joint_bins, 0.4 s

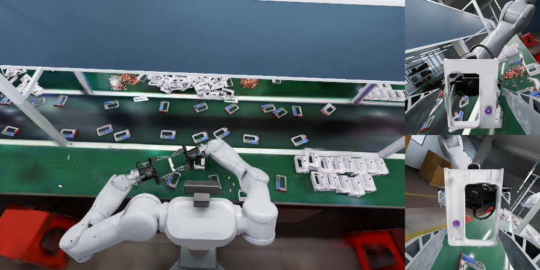R joints -45 -77 23 -56 39 -45 71, 328 153 189, -43 90 0, 78 38 50, 63. L joints -54 32 87 -106 -27 -45 -37, 309 165 212, 44 -90 0, -78 -38 -50, 83. Camera -147 10 1258, 52 -1 -85, 3 -100 3

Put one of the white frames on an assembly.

128 128 128 128 128 128 128 159 128 127 128 128 128 128 128 162
